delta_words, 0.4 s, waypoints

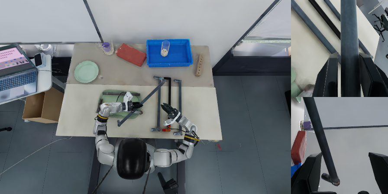R 110 823 209, -76 -14 63, 11 -99 -10, 54. L -27 873 228, 91 37 20, 41 -63 -66, 19. Camera 1030, 0 95 30, 100 0 0

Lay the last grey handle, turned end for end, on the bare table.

R left 25 up 17 near 9 tipaway 22 ccw 14 tipright 16 open 1 L right 11 up 47 near 17 tipnear 10 cw 21 tipright 15 close 19
